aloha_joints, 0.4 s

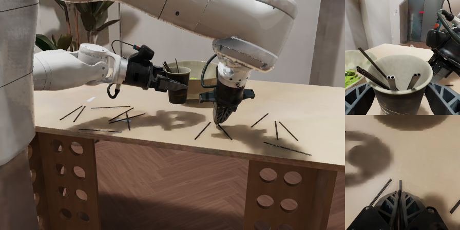R joints -54 -29 37 -80 50 43 20, 491 -322 10, 40 23 -89, 51 -86 0, 3. L joints 67 -96 -61 -65 3 9 -34, 511 -198 104, 45 -86 -25, -89 -46 0, 63. Camera -513 -510 450, 88 29 -38, 31 -95 0
[1.178, -1.682, -1.070, -1.128, 0.046, 0.157, -0.601, 0.74, -0.946, -0.504, 0.637, -1.404, 0.866, 0.750, 0.346, 0.03]

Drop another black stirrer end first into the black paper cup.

[1.178, -1.682, -1.070, -1.128, 0.046, 0.157, -0.601, 0.62, -1.055, -0.367, 0.747, -1.619, 1.026, 0.657, 0.231, 0.00]
